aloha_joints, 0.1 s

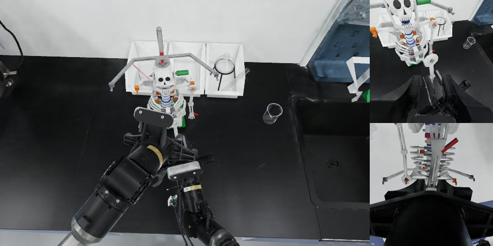R joints 47 114 -65 40 -55 -27, 439 17 224, 96 27 10, -27 96 -2, 17. L joints -38 104 -113 14 61 -28, 414 33 310, 69 -23 -69, -26 -96 7, 31. Camera 170 -13 839, 47 2 -88, 4 -100 0
[-0.661, 1.823, -1.970, 0.247, 1.058, -0.487, 0.32, 0.813, 1.984, -1.139, 0.691, -0.968, -0.470, 0.17]

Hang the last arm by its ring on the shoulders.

[-0.654, 1.838, -1.973, 0.241, 1.040, -0.479, 0.30, 0.813, 1.984, -1.139, 0.690, -0.968, -0.470, 0.00]
